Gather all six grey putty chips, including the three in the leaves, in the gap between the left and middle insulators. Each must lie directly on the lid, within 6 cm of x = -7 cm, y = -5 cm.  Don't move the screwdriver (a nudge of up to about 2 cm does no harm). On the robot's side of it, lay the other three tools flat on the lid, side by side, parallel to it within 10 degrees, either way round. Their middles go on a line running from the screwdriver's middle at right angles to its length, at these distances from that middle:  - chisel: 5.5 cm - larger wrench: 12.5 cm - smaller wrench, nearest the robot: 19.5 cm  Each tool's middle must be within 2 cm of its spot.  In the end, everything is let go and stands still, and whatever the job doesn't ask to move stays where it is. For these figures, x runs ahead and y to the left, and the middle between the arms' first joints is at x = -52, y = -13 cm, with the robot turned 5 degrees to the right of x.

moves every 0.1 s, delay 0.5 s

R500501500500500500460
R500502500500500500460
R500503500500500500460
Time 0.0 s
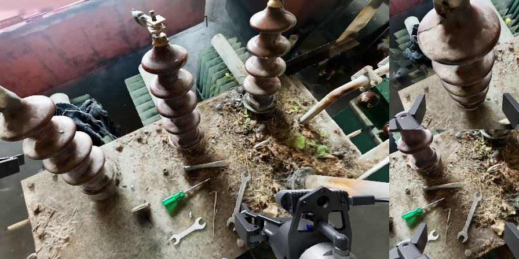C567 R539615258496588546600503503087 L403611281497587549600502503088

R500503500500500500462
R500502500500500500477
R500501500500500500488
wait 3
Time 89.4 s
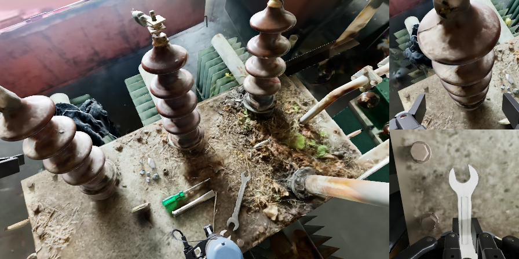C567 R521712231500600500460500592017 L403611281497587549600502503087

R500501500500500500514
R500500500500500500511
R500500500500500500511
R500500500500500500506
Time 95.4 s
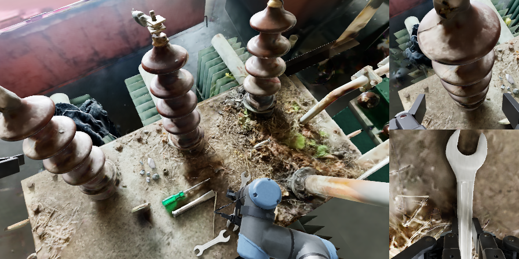C567 R548715266500600500406500535018 L403611281497587549600502503087

R500488500
R501489501
R501488501
R500487501
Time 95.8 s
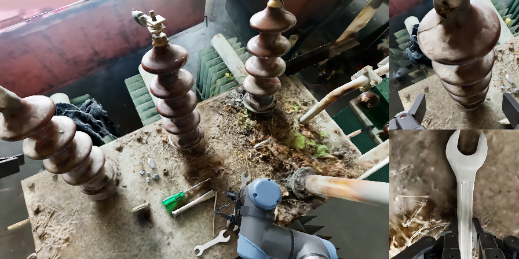C567 R548715266500600500406500535018 L403611281497587549600502503087

R500482501
R500489501
R500495501
hold
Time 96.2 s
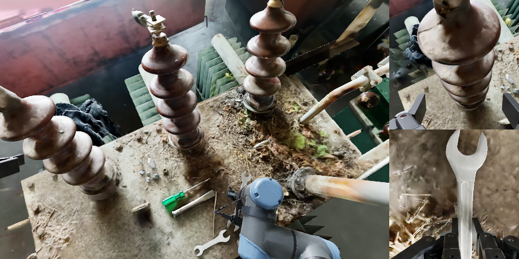C567 R548712266500600500406500535018 L403611281497587549600502503087

hold
hold
hold
hold
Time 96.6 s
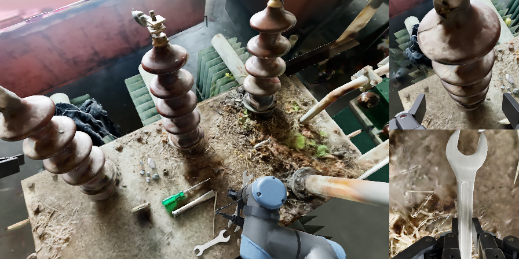C567 R548708266500600500406500535018 L403611281497587549600502503087

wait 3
R499500500
R495500499500503500490
R489500498500506500490
R483501496500509500490
R479501495500511500490
R475502493500513500490
R471503490500515500490
R468503488500516500490
R467503486499517500490
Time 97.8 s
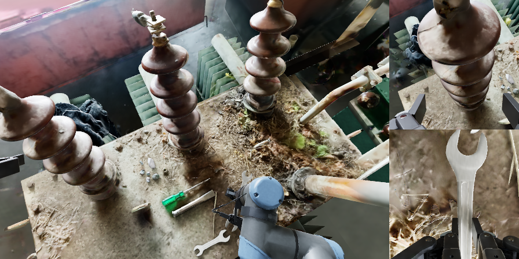C567 R546707266500600500408500539018 L403611281497587549600502503087

R467503484499517500490
R468503483500518500490
R469503481500518500490
R471504480500517500490
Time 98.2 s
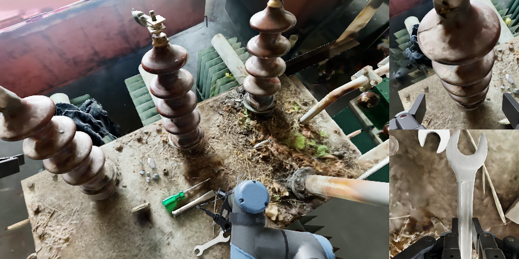C567 R536708264500600501416500554018 L403611281497587549600502503087

R473503480499516501490
R476503481499514501490
R480502483499513500490
R484503484499510499490
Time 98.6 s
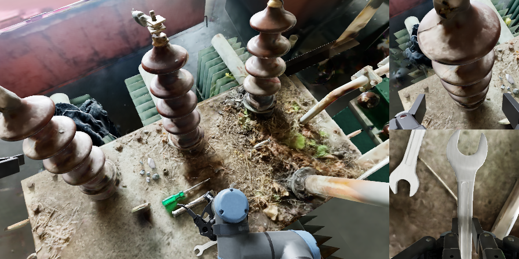C567 R524709259500600500430500571018 L403611281497587549600502503087

R489502488500508499490
R493501493500505500490
R498501497
R500501498
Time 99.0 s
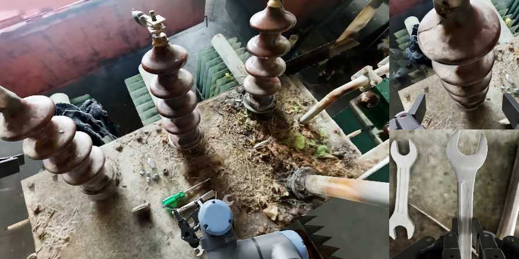C567 R514709252499600500445500584018 L403611281497587549600502503087

hold
hold
hold
R500504499
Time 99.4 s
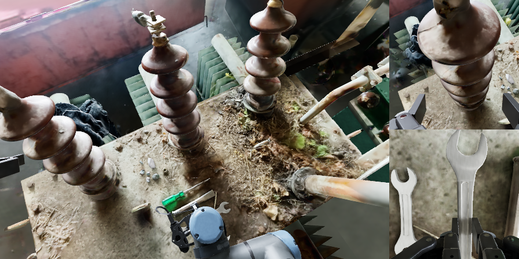C567 R510710249500600500453500588018 L403611281497587549600502503087

R500507499
R500508500
R500507500
R500506500
R500506500
R500505500
R500503500
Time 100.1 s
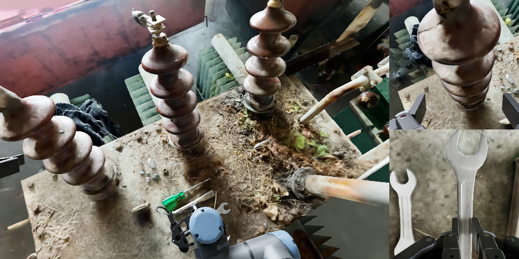C567 R510711248500600500453500588018 L403611281497587549600502503087

R501501500500500500514
R501500500500500500511
R500500500500500500511
R500500499500500500506
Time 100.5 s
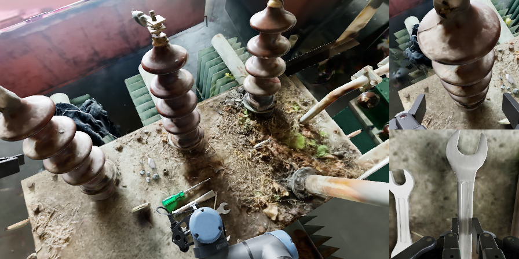C567 R510713248500600500453500588018 L403611281497587549600502503087

R500495499
R500489500
R500484500500500500511
R500482501500500500511
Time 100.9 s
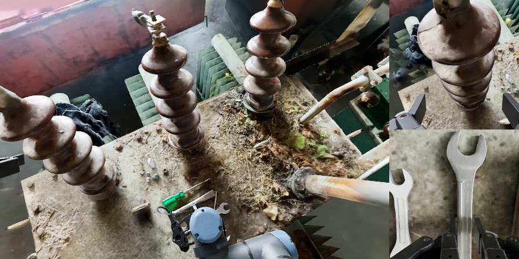C567 R510714248500600500453500588026 L403611281497587549600502503087

R500482501500500500511
R500488501
R500495501
hold
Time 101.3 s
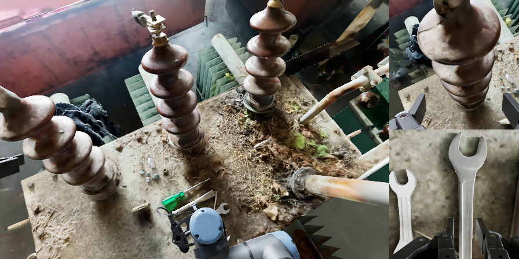C567 R511712248500600500453500588028 L403611281497587549600502503087

hold
hold
R501494503
R505477508500503500500
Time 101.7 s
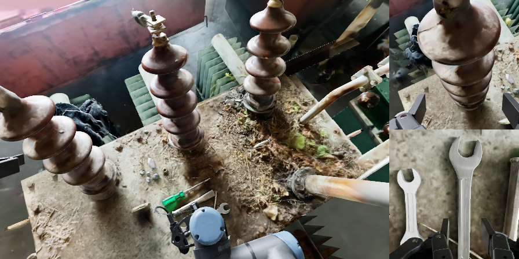C567 R511706248500600500453500588039 L403611281497587549600502503087

R510455512500506500500
R515437511501508500500
R518432505501508500500
R517438498500507500500
R513457496500505500500
R506479497
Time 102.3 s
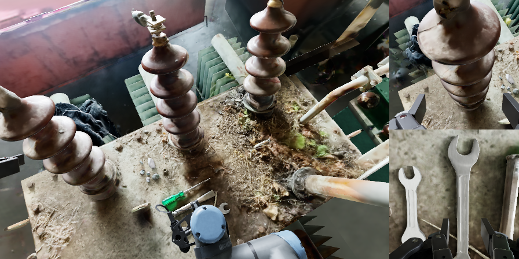C567 R512702250500600499455501589039 L403611281497587549600502503087

R502495499
hold
hold
hold
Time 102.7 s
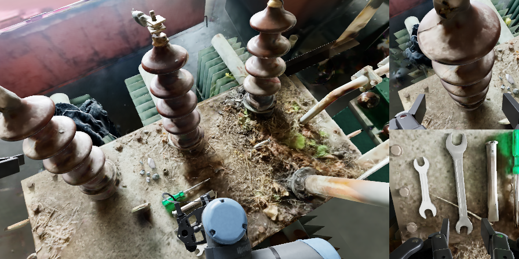C567 R517679251500600500463500593039 L403611281497587549600502503087

hold
hold
hold
hold
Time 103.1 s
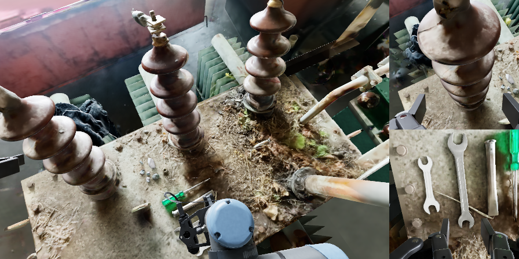C567 R518676250500600500465500594039 L403611281497587549600502503087

hold
hold
hold
hold
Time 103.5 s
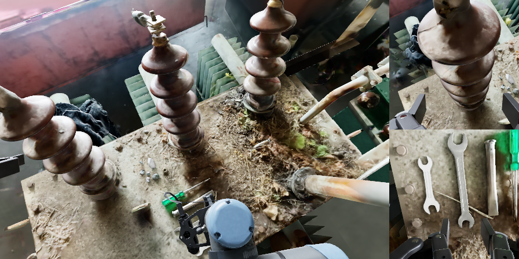C567 R518676250500600500465500594039 L403611281497587549600502503087

hold
hold
hold
hold
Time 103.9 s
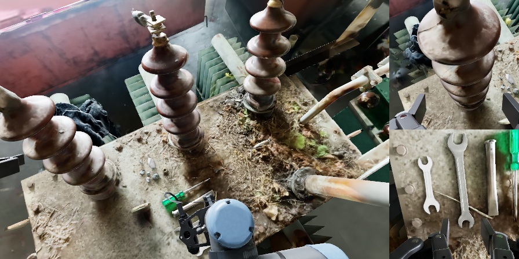C567 R518676250500600500465500594039 L403611281497587549600502503087

done
